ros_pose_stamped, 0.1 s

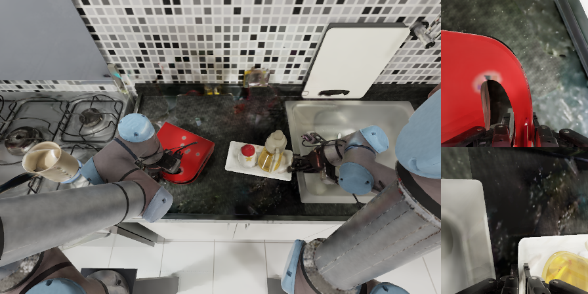R 415 -259 160, 9 50 -86, 15 85 50, 8. L 376 211 188, 0 0 -100, -90 43 0, 27. Camera 74 -4 948, 48 1 -87, 1 -100 -1
right_pose: {position: {x: 0.4152, y: -0.2589, z: 0.1600}, orientation: {x: 0.083, y: 0.962, z: 0.259, w: 0.022}}
right_gripper: {position: 0.0079}
left_pose: {position: {x: 0.3764, y: 0.2106, z: 0.1884}, orientation: {x: 0.532, y: -0.847, z: -0.002, w: 0.001}}
left_gripper: {position: 0.0267}

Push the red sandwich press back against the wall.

right_pose: {position: {x: 0.4150, y: -0.2589, z: 0.1599}, orientation: {x: 0.082, y: 0.962, z: 0.259, w: 0.022}}
right_gripper: {position: 0.0000}
left_pose: {position: {x: 0.3957, y: 0.1949, z: 0.1895}, orientation: {x: 0.544, y: -0.839, z: -0.001, w: 0.001}}
left_gripper: {position: 0.0000}
